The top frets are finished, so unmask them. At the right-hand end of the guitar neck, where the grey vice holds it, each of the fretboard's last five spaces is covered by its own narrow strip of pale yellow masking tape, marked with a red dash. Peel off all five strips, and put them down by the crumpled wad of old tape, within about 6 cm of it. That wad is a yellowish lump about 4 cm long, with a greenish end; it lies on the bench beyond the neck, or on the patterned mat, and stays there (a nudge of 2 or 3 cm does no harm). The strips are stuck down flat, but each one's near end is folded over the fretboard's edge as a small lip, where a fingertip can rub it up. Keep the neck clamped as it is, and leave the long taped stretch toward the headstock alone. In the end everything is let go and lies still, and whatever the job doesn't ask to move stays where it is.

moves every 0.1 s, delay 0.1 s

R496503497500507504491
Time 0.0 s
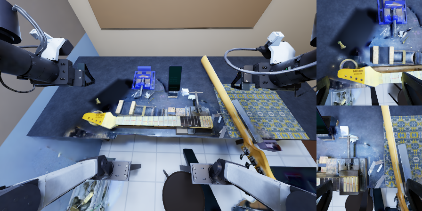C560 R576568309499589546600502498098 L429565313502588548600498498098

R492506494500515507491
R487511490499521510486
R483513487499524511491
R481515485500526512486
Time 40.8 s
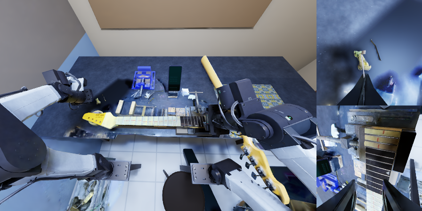C560 R549603292495590542501543410037 L399623333493586550597494524000

R516524495500506496500 L479521499491483498500
R514524497499504496500 L481519499492483499500
R511518498499503497500 L485512499494487500500
R508516499499502497500 L488509499494487500500
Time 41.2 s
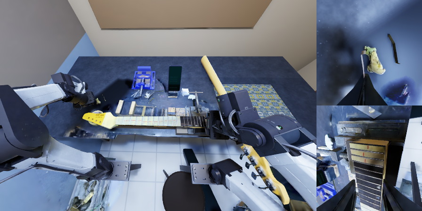C560 R553609290499591542497542410037 L394633332488591540593495537000

R507515499500501497500 L490506501494487500500
R506516498499500497500 L491507501493487499500
R507515498499500497500 L494508499493489498500
R506514499499500497500 L496508497493490498500
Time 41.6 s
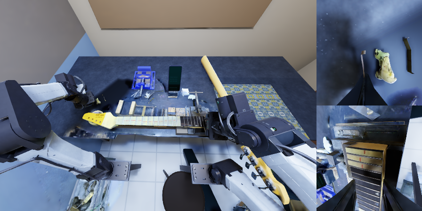C560 R553612290499590543496543410037 L391636333484593534588498547000

R506513498499500497500 L497507496494493499500
R505513498498500497500 L497507497496495499500
R505512498498500497500 L498507497497496500500
R505512498498500497500 L498505498497497500500
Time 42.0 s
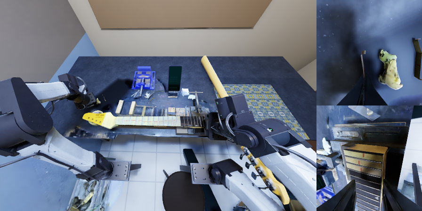C560 R554613290499590544496544410037 L391639332484594530585498552000

R505510497498500497500 L498503499498498500500
R505510497498500497500 L499502498
R505509496498500497500
R505509496498500497500
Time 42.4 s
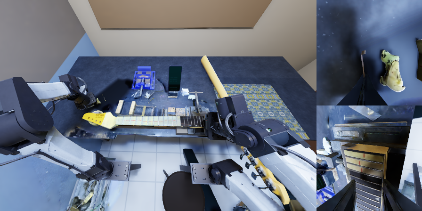C560 R554614290499590544496544410037 L391640332484594529585499553000

R505507497498500497500 L499501498
R504504498 L499501498
R503502499
R502501499
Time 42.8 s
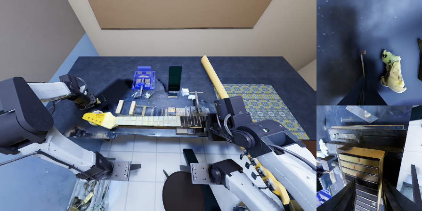C560 R554615290501590543497543410037 L390640332483595528585499553000

L499498500
L499498501
hold
hold
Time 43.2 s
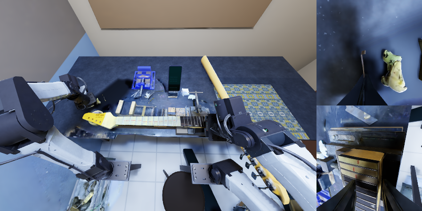C560 R555616290502591542498542409037 L390640332483595527584499554000

hold
hold
R500500507 L500499500500500500517
R500499513 L500499500500500500517
R499497513 L500496500500500500511
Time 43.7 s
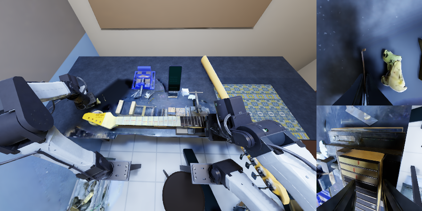C560 R555616290502591542497542409037 L390640332483595527584499554011

R497493511 L501494500
R496488509503499502500 L501488500
R497486508503499502500 L502483500
R497482507503499502500 L503475501504504501500
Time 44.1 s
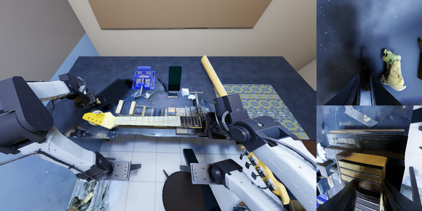C560 R556617291503592540497540408037 L390639332484595526584499554017

R496480507504499502500 L505468501508509502500
R496479507504499502500 L508458501512513503505
R496480506503499502500 L511453500514517503505
R497481506503499502500 L515456498513518502505
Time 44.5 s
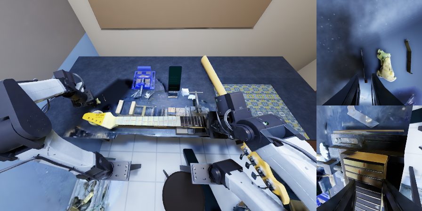C560 R556614291503592540497540408037 L391631333483593533588499548020

R498483505503499502500 L517461497512519502500
R499491503 L521465495511519501505
R500498499 L524466494511519501500
R499502498500499502495 L526467493512519501500
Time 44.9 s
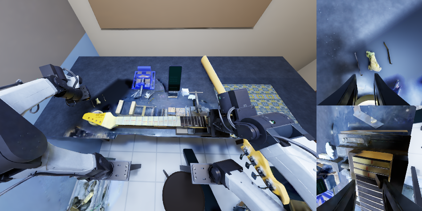C560 R557611292503591542497542409037 L395619333487588546594497534026

R498505497500499502495 L528467493513519501500
R497507495500499502490 L531470493513519501500
R496505496500499502490 L534471494513519501500
R496502497501499502490 L537473494513520502507
